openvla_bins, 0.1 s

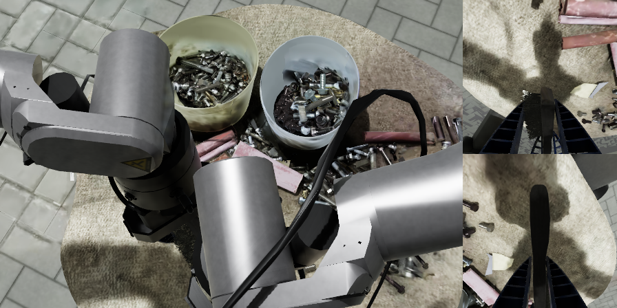R 6 164 674, 0 35 94, -82 54 -20, 20. L -56 98 696, 12 50 86, 82 -54 20, 39. Camera 767, 0 -35 -94

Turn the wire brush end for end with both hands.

130 127 128 128 125 120 0 126 130 128 128 125 120 0
